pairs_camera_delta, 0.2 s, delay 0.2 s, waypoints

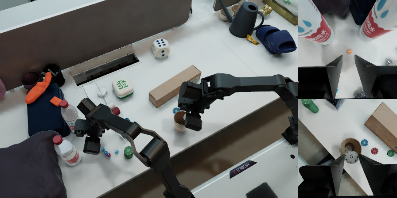R 165 68 968, -29 46 84, 20 -83 52, 35. L -250 170 997, -41 49 77, 3 -83 55, 29. Camera 981, 0 -54 -84

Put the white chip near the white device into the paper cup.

R: position x=-19 y=+2 z=+14 rotation rx=-0.1 ry=-0.2 rz=+0.4 grip=-5 | L: position x=-8 y=+8 z=+17 rotation rx=+0.6 ry=+1.4 rz=+8.5 grip=+1
